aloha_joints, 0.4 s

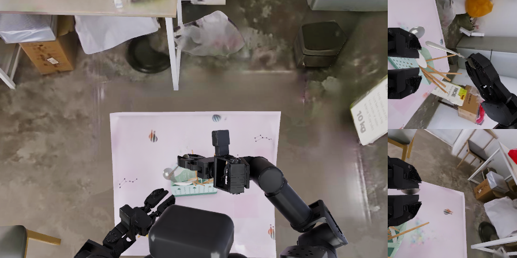R joints -26 -30 31 -126 -113 47 -60, 406 40 307, 47 62 -63, 35 -78 -52, 9. L joints 48 31 -1 -140 22 12 -17, 299 99 221, 71 -63 -30, -62 -77 16, 18. Camera 0 -6 1359, 44 1 -90, 0 -100 -1
[0.831, 0.545, -0.009, -2.437, 0.384, 0.214, -0.291, 0.22, -0.453, -0.529, 0.533, -2.196, -1.977, 0.824, -1.046, 0.11]

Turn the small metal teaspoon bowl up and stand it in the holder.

[0.846, 0.580, -0.074, -2.439, 0.192, 0.178, -0.225, 0.24, -0.757, -0.415, 0.737, -1.987, -2.067, 0.989, -1.235, 0.00]
